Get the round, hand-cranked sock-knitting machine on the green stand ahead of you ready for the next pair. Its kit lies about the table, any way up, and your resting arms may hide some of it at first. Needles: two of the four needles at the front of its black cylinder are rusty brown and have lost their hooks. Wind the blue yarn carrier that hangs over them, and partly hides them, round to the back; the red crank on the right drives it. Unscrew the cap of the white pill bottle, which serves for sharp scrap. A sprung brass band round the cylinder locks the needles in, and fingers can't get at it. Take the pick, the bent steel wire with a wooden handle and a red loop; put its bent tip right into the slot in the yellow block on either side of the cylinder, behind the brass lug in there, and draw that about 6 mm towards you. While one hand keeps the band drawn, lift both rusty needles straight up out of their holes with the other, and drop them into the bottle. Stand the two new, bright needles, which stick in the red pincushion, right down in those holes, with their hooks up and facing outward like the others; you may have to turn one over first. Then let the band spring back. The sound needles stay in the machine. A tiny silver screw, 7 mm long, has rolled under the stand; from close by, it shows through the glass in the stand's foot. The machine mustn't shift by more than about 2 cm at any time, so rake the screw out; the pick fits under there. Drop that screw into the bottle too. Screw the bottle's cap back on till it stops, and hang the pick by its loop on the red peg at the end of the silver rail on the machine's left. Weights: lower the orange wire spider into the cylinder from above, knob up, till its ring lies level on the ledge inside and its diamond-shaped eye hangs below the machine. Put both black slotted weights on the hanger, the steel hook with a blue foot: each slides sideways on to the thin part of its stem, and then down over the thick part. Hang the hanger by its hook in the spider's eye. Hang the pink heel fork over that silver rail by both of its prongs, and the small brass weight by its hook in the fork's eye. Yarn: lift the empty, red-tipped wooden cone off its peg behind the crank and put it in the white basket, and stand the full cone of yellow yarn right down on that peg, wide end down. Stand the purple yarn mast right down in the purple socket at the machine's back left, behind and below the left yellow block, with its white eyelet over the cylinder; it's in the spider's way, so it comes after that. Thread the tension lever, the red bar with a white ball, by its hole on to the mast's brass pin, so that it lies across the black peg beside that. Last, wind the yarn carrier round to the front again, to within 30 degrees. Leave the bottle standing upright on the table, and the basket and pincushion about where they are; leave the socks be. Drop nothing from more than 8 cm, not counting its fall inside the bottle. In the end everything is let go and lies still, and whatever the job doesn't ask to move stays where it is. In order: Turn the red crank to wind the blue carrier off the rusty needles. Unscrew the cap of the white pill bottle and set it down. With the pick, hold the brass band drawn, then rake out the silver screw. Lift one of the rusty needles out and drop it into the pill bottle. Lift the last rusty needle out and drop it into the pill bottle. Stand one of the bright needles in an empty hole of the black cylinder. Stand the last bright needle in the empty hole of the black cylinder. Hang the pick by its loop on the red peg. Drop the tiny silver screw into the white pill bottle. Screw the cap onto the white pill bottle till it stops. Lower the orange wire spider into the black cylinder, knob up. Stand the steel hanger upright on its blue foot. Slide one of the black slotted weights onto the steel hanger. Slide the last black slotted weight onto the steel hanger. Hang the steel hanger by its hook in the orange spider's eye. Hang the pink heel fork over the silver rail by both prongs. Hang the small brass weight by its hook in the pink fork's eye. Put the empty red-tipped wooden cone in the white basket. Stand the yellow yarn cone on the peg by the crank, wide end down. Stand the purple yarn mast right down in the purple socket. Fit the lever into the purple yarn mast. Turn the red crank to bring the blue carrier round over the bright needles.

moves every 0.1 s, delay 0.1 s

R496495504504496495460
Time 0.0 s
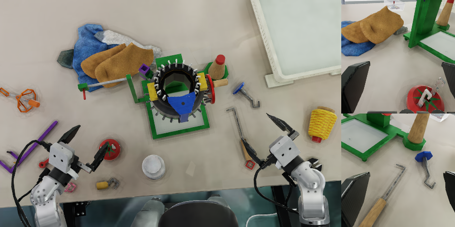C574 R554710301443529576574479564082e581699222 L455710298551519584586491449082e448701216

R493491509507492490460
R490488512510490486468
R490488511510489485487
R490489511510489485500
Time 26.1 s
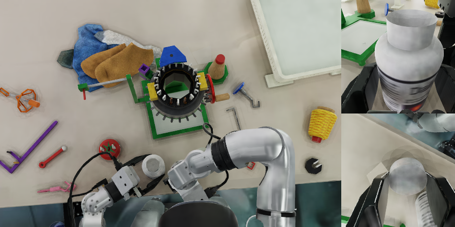C574 R510728270502600500416502446038e547659281 L495720280581520554556500417056e459705209

R500511496
R500510496
R500507496
R501505496
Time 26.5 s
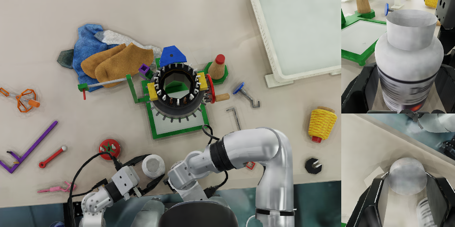C574 R510730270502600500416502446038e547660281 L495720280581520554556500417056e459705209

R501503495
R501503495
R501503495
R501503495
R500502496
R500502497
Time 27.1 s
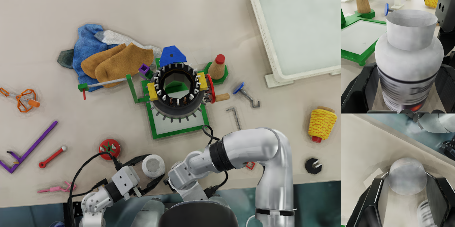C574 R510731270502600500416502445038e547661281 L495720280581520554556500417056e459705209

R500501497
hold
hold
hold
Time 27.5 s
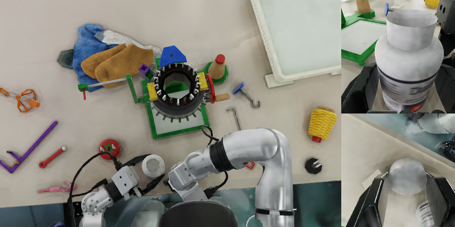C574 R510731269502600500416501445038e547661281 L495720280581520554556500417056e459705209

hold
R500500499500499500519 L500500500500500500526
R500500499500499500519 L500500500500500500526
R500500500500500500515 L500500500500499500521
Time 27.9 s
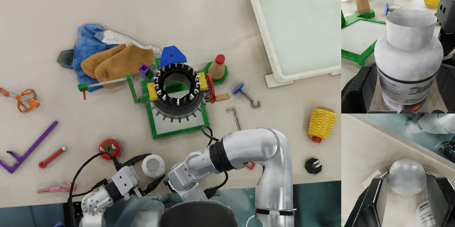C574 R510731269502600499417501444053e546661281 L495720280582520554555500417077e459705209

hold
hold
hold
hold
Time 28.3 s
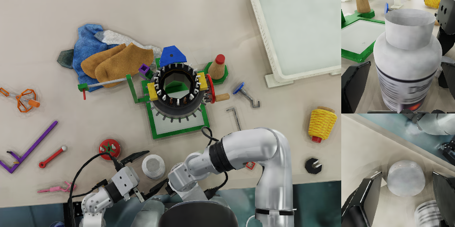C574 R510731269502600499417501445054e546661281 L495720280581520555556500417080e458704207

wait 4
L487497492
L475494485
L476492488
R503485501 L479479496502501503500
R506471503500501501500 L479469501501503507500
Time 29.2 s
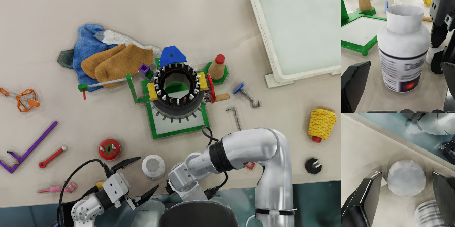C574 R510730270502600501416502445054e549659280 L488718276581521554556501417080e455701206

R518474506501503501500 L486462507500504510500
R528487508501505501500 L495461514500503510500
R535495512502506501500 L501462517500502511500
R524499508502503501500 L500475512499501507500
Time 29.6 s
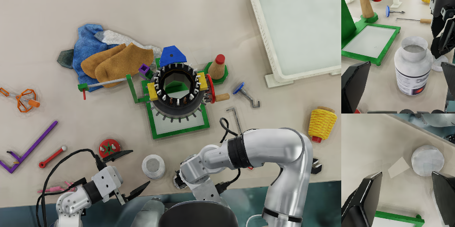C574 R519722275500600503412501453054e557654278 L485705279581533549549509413080e446696211

R524500508502503501500 L501476511497500507500
R528500511502504501500 L502472515497499508500
R537499516503507501500 L504466517497501511500
R524501508502503500500e522503488 L501478511496499507500e484472531
